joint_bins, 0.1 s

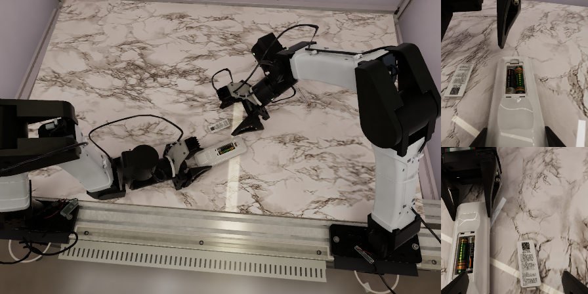R joints 35 124 85 -41 -51 -73, 277 -49 53, -35 70 -62, 91 41 -6, 86. L joints -70 119 28 70 -7 -4, 174 12 13, 45 -81 -36, -87 -49 1, 51. Camera -104 -57 716, 41 4 -91, 8 -100 0

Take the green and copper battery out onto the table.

133 120 120 136 140 146 249 128 128 128 128 128 128 28
